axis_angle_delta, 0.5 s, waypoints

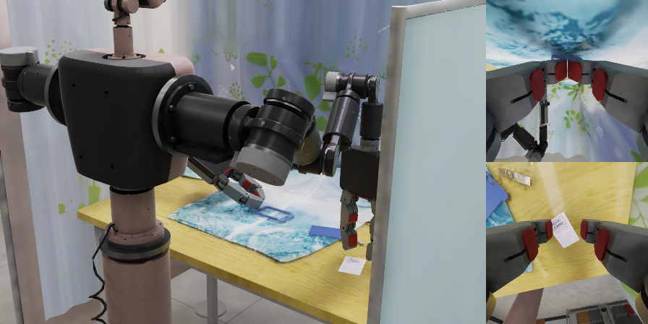R 422 -368 38, -8 -3 -100, -28 -96 5, 63. L 528 24 27, 15 -85 -50, 98 18 -1, 3. Camera -843 -989 752, 74 59 -33, 62 -78 0

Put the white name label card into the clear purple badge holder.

right position: 0.1 -0.2 -1.2; rotation: -0.14 0.99 0.01 0.2; gripper: 1.0
left position: -0.1 0.0 0.0; rotation: 0.94 -0.22 -0.26 0.5; gripper: 0.3
